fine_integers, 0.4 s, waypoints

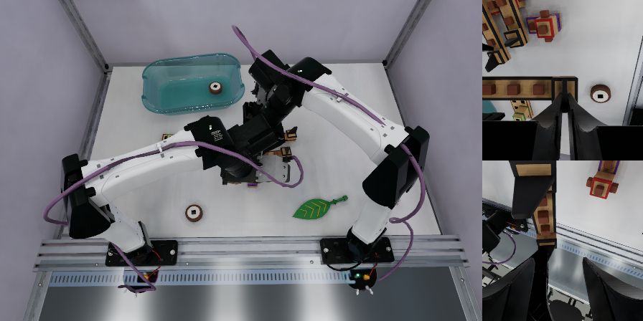R 220 -12 225, -1 43 -90, 6 -90 -43, 51. L 161 28 192, 19 -28 -94, -97 10 -22, 6. Camera -165 17 872, 48 0 -88, -1 -100 -1
21987,-1159,22488,-26967,-778,-49,5111,16055,2778,19234,20103,-22921,5275,556

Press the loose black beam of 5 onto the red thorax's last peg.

22009,-1186,22493,-26972,-719,2,5212,16226,176,20434,20165,-22377,6150,0
